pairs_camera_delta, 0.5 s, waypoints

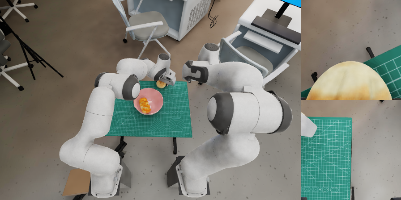R 284 -115 1077, -1 48 88, 100 0 1, 78. L 87 -135 1352, 0 48 88, 89 39 -22, 76. Camera 1137, 1 -49 -87

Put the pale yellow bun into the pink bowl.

R: position x=+0 y=+0 z=+0 rotation rx=+0.0 ry=+0.0 rz=+0.1 | L: position x=-2 y=+2 z=-2 rotation rx=-0.2 ry=-0.1 rz=+0.1 grip=+2
